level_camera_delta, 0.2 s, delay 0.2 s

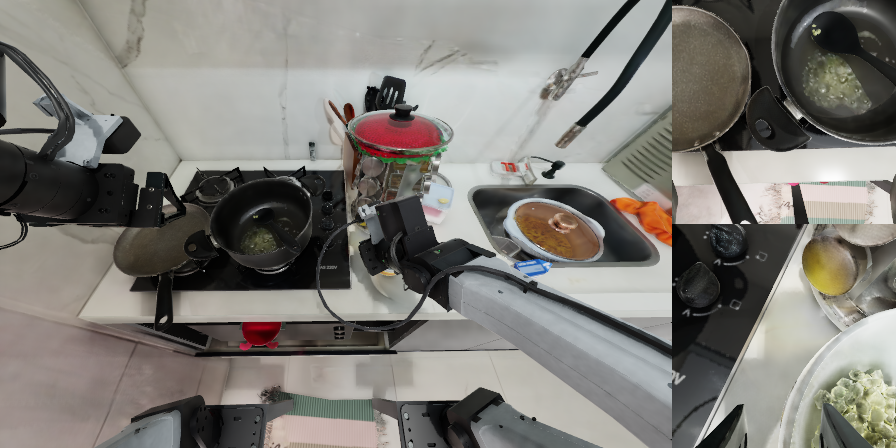R 89 444 273, -19 76 62, 90 -11 42, 35. L -277 242 209, -2 87 49, 100 2 0, 98. Camera 554, 1 80 60, 100 -1 0

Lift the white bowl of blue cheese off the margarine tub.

R499499500500499500465
